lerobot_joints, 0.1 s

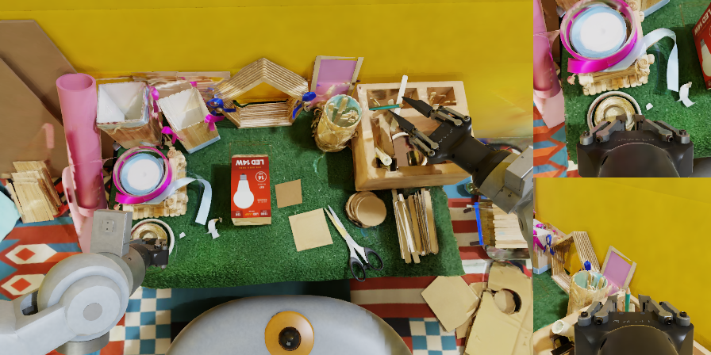R joints -61 57 26 93 10 -12 -38, 592 -206 147, 74 57 -36, 66 -72 23, 31. L joints -3 -22 73 -120 -120 24 -53, 378 243 32, 29 -3 -96, -11 -99 -1, 13. Camera 308 41 776, 25 -1 -97, -3 -100 0
{"right_j1.pos": -61.3, "right_j2.pos": 56.6, "right_j3.pos": 25.7, "right_j4.pos": 93.0, "right_j5.pos": 9.9, "right_j6.pos": -12.4, "right_j7.pos": -38.2, "right_grip.pos": 30, "left_j1.pos": -2.8, "left_j2.pos": -22.2, "left_j3.pos": 73.0, "left_j4.pos": -119.9, "left_j5.pos": -120.0, "left_j6.pos": 24.0, "left_j7.pos": -52.9, "left_grip.pos": 13}

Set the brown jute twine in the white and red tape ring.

{"right_j1.pos": -61.3, "right_j2.pos": 56.6, "right_j3.pos": 25.7, "right_j4.pos": 93.0, "right_j5.pos": 9.9, "right_j6.pos": -12.4, "right_j7.pos": -38.2, "right_grip.pos": 30, "left_j1.pos": -2.5, "left_j2.pos": -22.6, "left_j3.pos": 73.2, "left_j4.pos": -119.5, "left_j5.pos": -119.7, "left_j6.pos": 23.8, "left_j7.pos": -52.7, "left_grip.pos": 0}
